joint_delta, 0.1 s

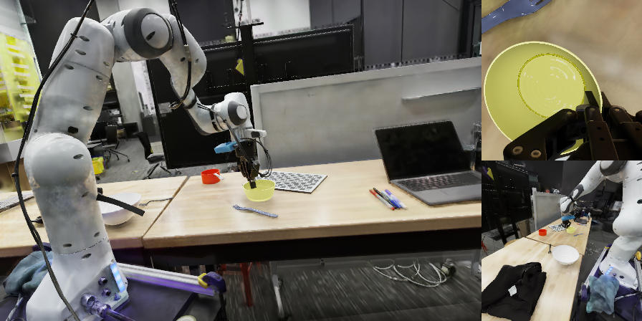R joints -32 27 13 -112 -21 131 37, 544 -234 37, -15 -14 -98, 65 73 -20, 7. Camera -394 -567 395, 90 35 -25, 33 -93 -12

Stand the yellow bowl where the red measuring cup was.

R507508493500486517519498
